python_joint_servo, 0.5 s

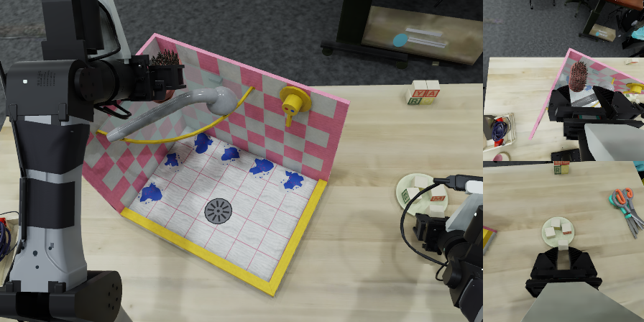R joints -22 72 24 3 -10 -13, 322 -341 42, 72 -10 -69, -10 -99 3, 28. L joints 0 102 130 -73 8 -1, 452 226 349, 69 -13 -72, -7 -99 11, 73. Camera 8 7 843, 49 9 -87, 5 -100 -7
right.servo_j([-0.386, 1.252, 0.424, 0.058, -0.179, -0.219])
right.gripper.move(0.028)
left.servo_j([0.004, 1.789, 2.266, -1.277, 0.143, -0.014])
left.gripper.move(0.073)

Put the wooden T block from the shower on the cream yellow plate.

right.servo_j([-0.379, 1.373, 0.519, 0.062, -0.246, -0.253])
right.gripper.move(0.018)
left.gripper.move(0.072)
